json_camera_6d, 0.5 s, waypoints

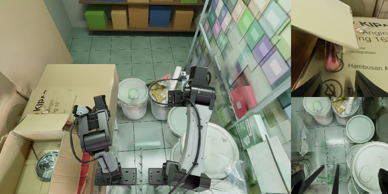R 162 12 703, -2 7 100, 100 0 2, 98. L -388 124 879, -96 20 20, -8 -86 50, 44. Camera 1041, 2 -54 -84
{"right": {"position": [0.162, 0.012, 0.703], "rotation": [0.002, -0.997, 0.073, 1.000, 0.004, 0.022], "gripper": 0.098}, "left": {"position": [-0.388, 0.124, 0.879], "rotation": [-0.273, -0.464, -0.843, -0.077, -0.862, 0.500], "gripper": 0.044}}

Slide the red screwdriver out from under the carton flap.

{"right": {"position": [0.162, 0.012, 0.703], "rotation": [0.002, -0.997, 0.073, 1.000, 0.003, 0.022], "gripper": 0.098}, "left": {"position": [-0.436, 0.142, 0.884], "rotation": [-0.301, -0.504, -0.810, -0.091, -0.830, 0.550], "gripper": 0.044}}
